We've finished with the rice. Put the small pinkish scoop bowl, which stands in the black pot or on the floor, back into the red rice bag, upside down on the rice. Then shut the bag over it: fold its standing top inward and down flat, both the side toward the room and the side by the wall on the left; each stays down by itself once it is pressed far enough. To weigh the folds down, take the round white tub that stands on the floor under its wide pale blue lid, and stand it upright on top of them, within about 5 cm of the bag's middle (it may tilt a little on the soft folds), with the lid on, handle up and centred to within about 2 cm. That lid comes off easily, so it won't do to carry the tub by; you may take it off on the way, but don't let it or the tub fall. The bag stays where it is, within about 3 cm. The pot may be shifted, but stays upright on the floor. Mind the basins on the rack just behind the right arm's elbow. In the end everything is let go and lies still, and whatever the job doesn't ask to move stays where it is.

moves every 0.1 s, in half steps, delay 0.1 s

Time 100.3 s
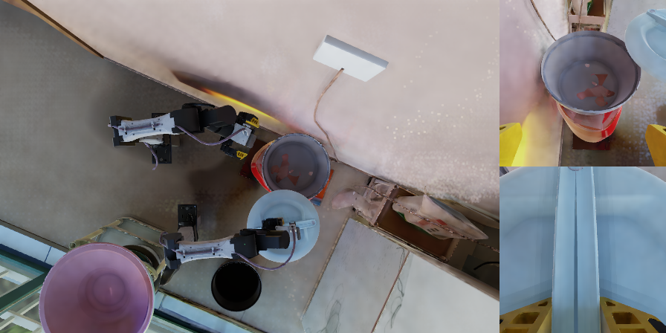C591 R534861192553584509516501401026 L505835268574560469462500408093

R515480553501496494490
R515482550501498494490
R517480556500498493490
R521480573500494493490
R516482555503496493490
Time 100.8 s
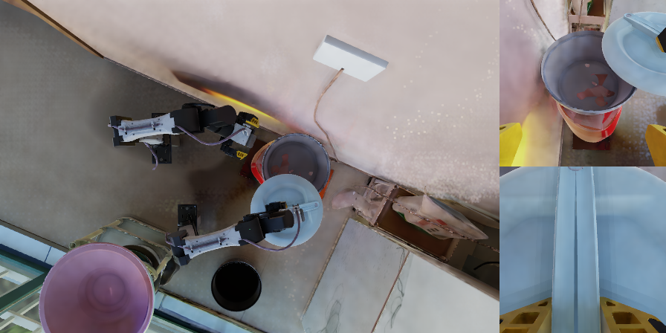C591 R537862207552585513523500403026 L505835268574560469462500408093

R518482551503496493490
R522478556502496492490
R525478575502492492490
R517480556503494493490
R516482552503496493490
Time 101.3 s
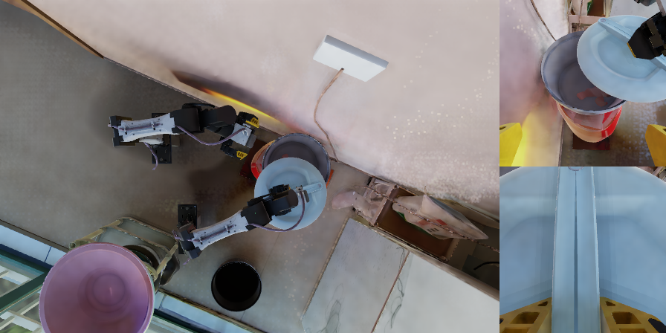C591 R541863222551585516530500405026 L505835268574560469462500408093

R520480557503496493490
R521480568503494493490
R513484554502494496490
R512484542501496497490
R514480534501498494490
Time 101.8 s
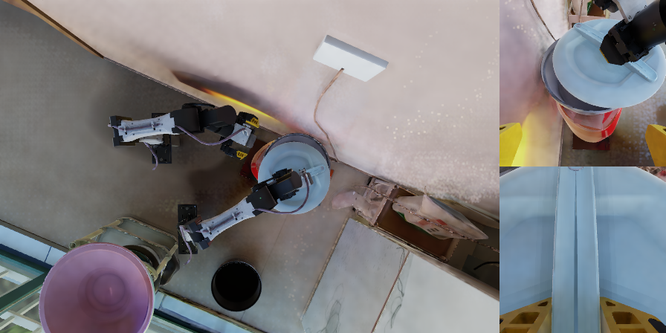C591 R544864235549585520536501407026 L505835268574560469462500408093

R514478534503498493490
R509480530503498493490
R507480524
R507480517501500494490
R507480514
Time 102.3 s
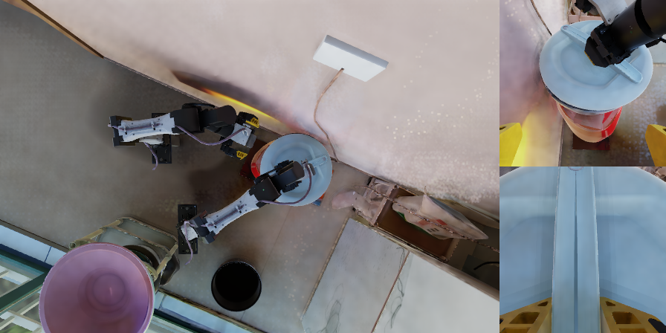C591 R546865243549584521538501408026 L505835268574560469462500408093

R506480513501498494490
R506480513
R506482515
R506482515
R505482514504498495490
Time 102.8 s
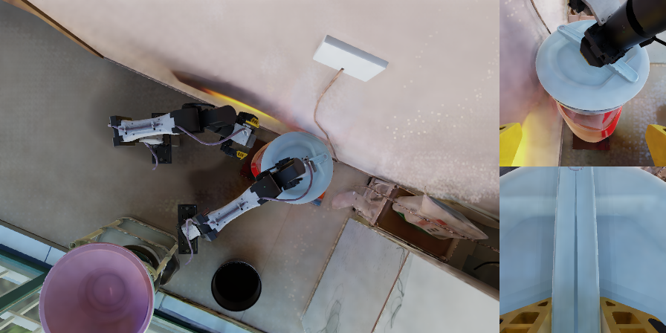C591 R547864244549585520538499408026 L505835268574560469462500408093

R503484515505498497490
R503484515505498497490
R503484515507498495490
R503484515507498495490
R502484513507498495490
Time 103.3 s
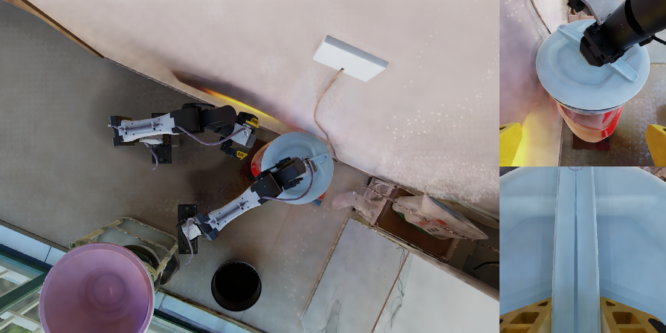C591 R547864244549585519538499408026 L505835268574560469462500408093

R504486512505498497490
R502486510505498497490
R500494507505498494490
R497502502507498493490
R494512499505498494490
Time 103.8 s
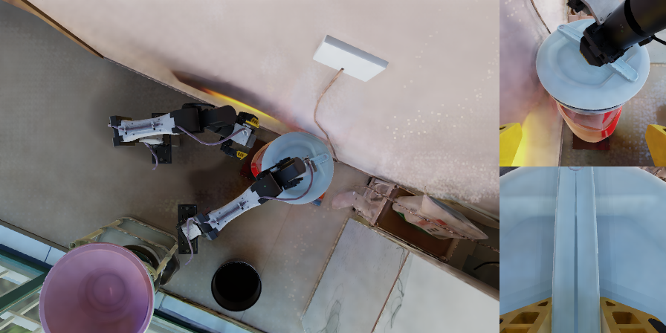C591 R547864244550584518538498408026 L505835268574560469462500408093

R490518500507496495490
R488520501506496498490
R487522502506496501490
R485522503505496504490
R485520503503494505490
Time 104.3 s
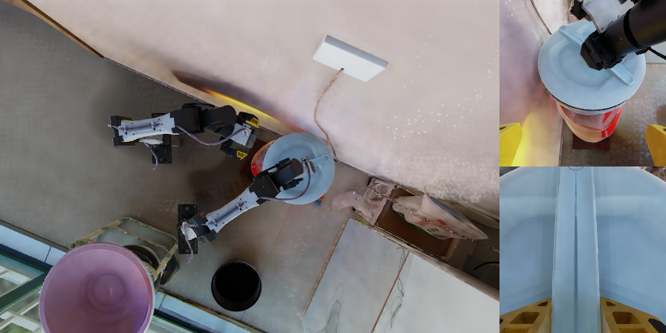C591 R548868243555582519537497407026 L505835268574560469462500408093

R483520504503494505490
R483524504503494505490
R483522504503494505490
R483518504505494507490
R483514504505494507490
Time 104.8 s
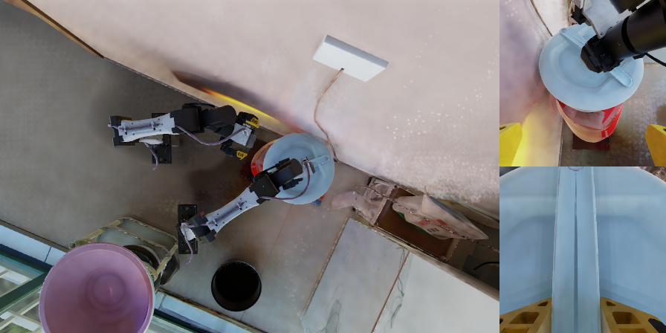C591 R549870243555581519536497407026 L505835268574560469462500408093

R483514504505494507490
R483514504505494507490
R483514504505494507490
R482514505503492508490
R482514505503492508490
R483512504505494507490
R485510503505494507535
R488508504503494508535
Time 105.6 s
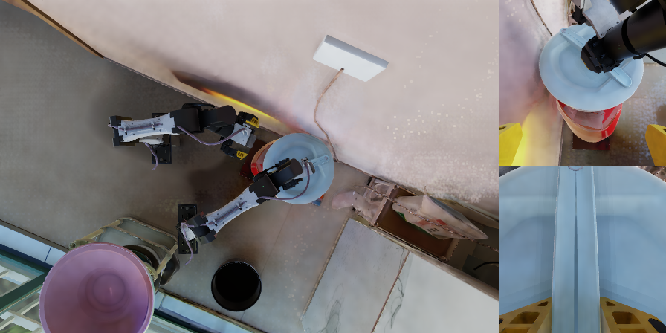C591 R549870243556581519536497407030 L505835268574560469462500408093

R490504500503494508525
R493500490497496507500
R493490486497498507500
R490486482496498505500
R482472478496500505500
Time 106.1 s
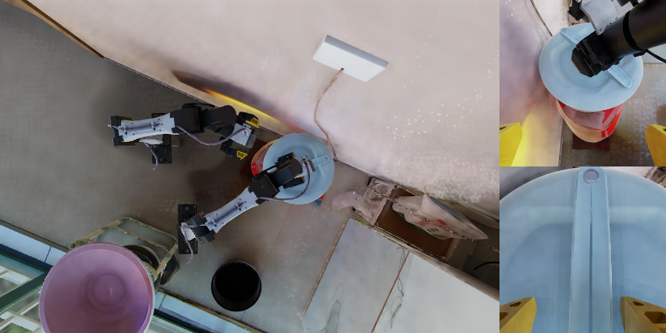C591 R548866246555580524539501408060 L505835268574560469462500408093

R476458475495500506500
R463436472
R457422469
R443416467
R436402464
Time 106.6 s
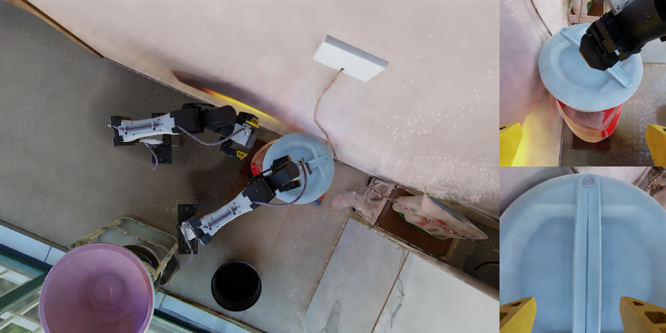C591 R542856243552583522539500408060 L505835268574560469462500408093

R456426472
R478458479
R488492479
R488500479
R488500479
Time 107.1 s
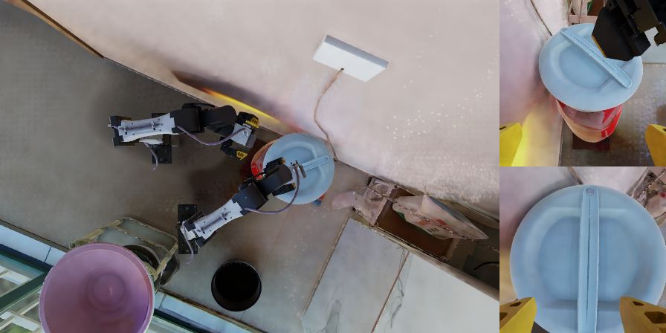C591 R536845241553581524540501408060 L505835268574560469462500408093

R491496484
R495494486
R494494487
R496492491
R497494492
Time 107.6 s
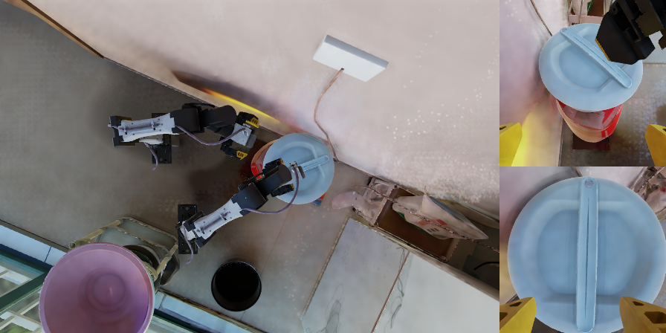C591 R535845240552582523540501408060 L505835268574560469462500408093

R498500494
R502506496
R502508496
R501508497
R502506499
hold
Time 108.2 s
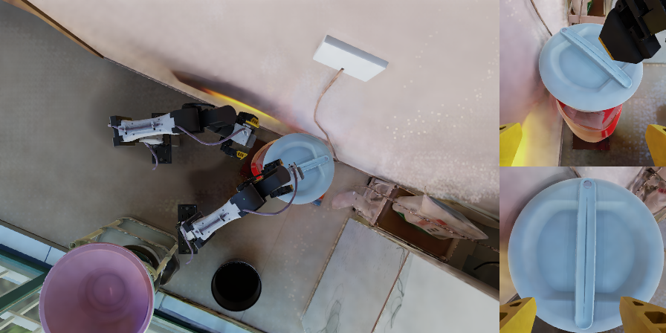C591 R535845239552582523540500408060 L505835268574560469462500408093

hold
hold
hold
hold
hold
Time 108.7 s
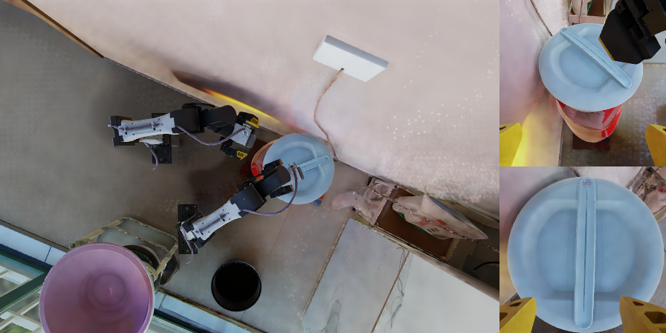C591 R535845239552582523540500408060 L505835268574560469462500408093

hold
hold
hold
hold
hold
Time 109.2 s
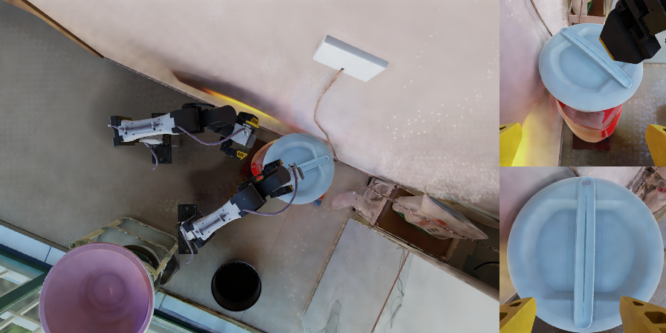C591 R535845239552582523540500408060 L505835268574560469462500408093

hold
hold
hold
hold
hold
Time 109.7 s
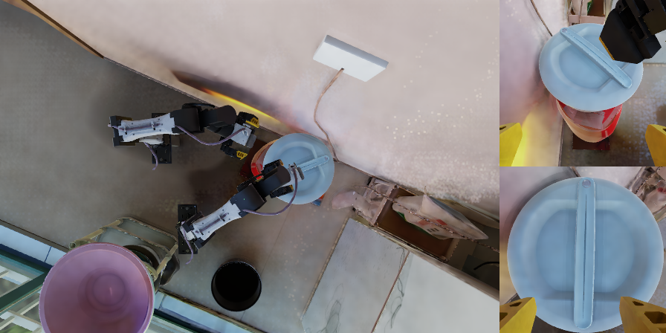C591 R535845239552582523540500408060 L505835268574560469462500408093

done
